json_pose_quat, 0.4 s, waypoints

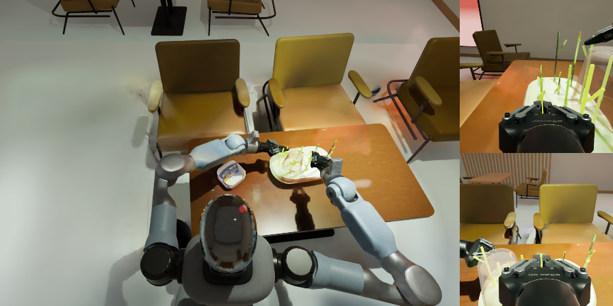R 519 -394 227, 89 6 -46, 7 -100 0, 4. L 604 -307 125, 15 -93 -34, -99 -16 1, 5. Camera -174 7 1234, 56 -1 -83, 0 -100 1
{"right": {"position": [0.519, -0.394, 0.227], "rotation": [0.018, -0.853, -0.031, -0.520], "gripper": 0.004}, "left": {"position": [0.604, -0.307, 0.125], "rotation": [0.373, 0.625, -0.529, 0.436], "gripper": 0.005}}

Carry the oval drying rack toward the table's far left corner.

{"right": {"position": [0.527, -0.391, 0.228], "rotation": [0.049, -0.849, -0.082, -0.520], "gripper": 0.000}, "left": {"position": [0.602, -0.295, 0.126], "rotation": [0.345, 0.654, -0.493, 0.458], "gripper": 0.000}}
